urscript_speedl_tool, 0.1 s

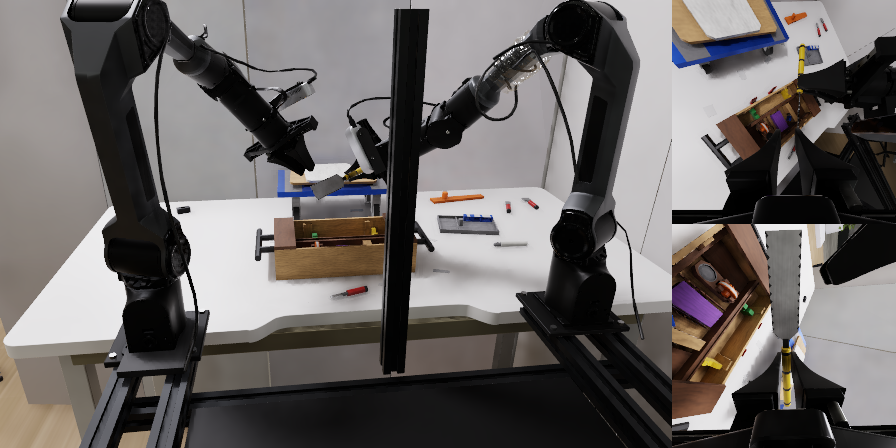R 33 307 944, -69 55 47, -46 -84 31, 11. L -59 274 892, 59 77 24, 78 -47 -42, 17. Camera 475, 0 40 92, 100 0 0

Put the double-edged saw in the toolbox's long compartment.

speedl(in_tool([0.024, 0.012, 0.015, -0.10, 0.09, -0.04]), a=5) # right
rq_move(255) # right
speedl(in_tool([0.012, 0.018, 0.010, -0.08, 0.00, 0.01]), a=5) # left
rq_move(213) # left
